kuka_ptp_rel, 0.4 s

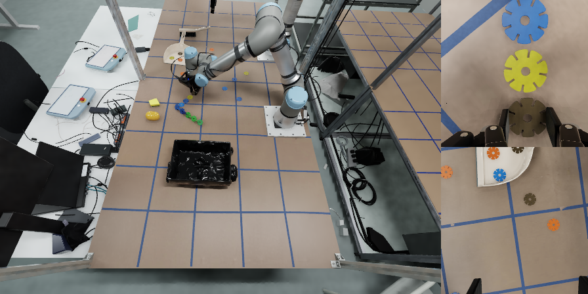R joints 92 -93 90 -93 -94 10, 495 -238 373, 9 -6 -99, -13 -99 5, 88. L joints -100 -125 -96 -47 93 -63, 618 142 13, 0 0 -100, 82 -57 0, 38. Camera 460 1130 1018, -3 -48 -88, -100 -1 5

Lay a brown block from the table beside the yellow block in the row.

L: PTP_REL {A1 -0.03, A2 2.31, A3 0.90, A4 -3.33, A5 0.00, A6 -0.04}
L: GRIP(43.8)
